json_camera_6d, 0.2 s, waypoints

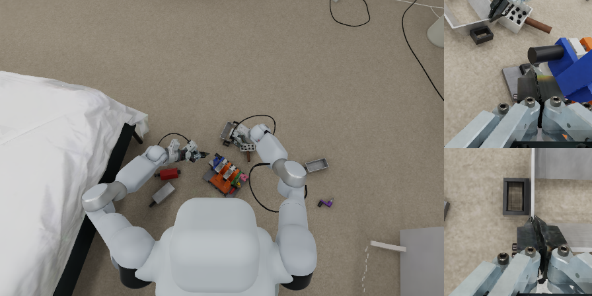R 57 -34 1557, -44 11 89, 41 -86 31, 3. L -74 33 1424, 81 -1 59, 45 66 -60, 0. Camera 1495, 0 -34 -94
{"right": {"position": [0.057, -0.034, 1.557], "rotation": [-0.796, -0.505, -0.333, 0.411, -0.856, 0.314], "gripper": 0.003}, "left": {"position": [-0.074, 0.033, 1.424], "rotation": [0.380, -0.748, -0.544, 0.447, 0.664, -0.600], "gripper": 0.000}}

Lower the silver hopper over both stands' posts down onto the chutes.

{"right": {"position": [0.046, -0.047, 1.531], "rotation": [-0.788, -0.500, -0.360, 0.405, -0.860, 0.309], "gripper": 0.000}, "left": {"position": [-0.073, 0.034, 1.424], "rotation": [0.382, -0.747, -0.544, 0.446, 0.665, -0.599], "gripper": 0.000}}
